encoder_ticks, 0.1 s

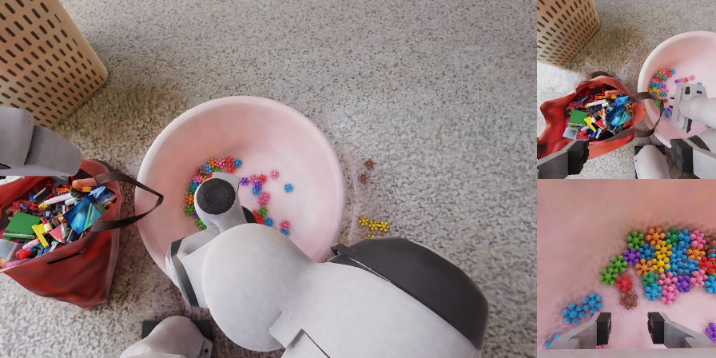R joints 55 20 -4 -144 30 169 -11, 317 115 61, 2 12 -99, 98 -20 -1, 35. L joints 7 -39 9 -139 7 101 58, 330 341 442, -1 2 -100, -1 -100 -2, 77. Camera 190 -10 871, 27 -1 -96, -2 -100 0
2677,2278,1998,406,2392,3974,1917,35,2124,1603,2146,462,2125,3193,2708,77

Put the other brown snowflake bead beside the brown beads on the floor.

2605,2344,2083,414,2459,4060,1896,36,2124,1603,2146,462,2125,3193,2708,77
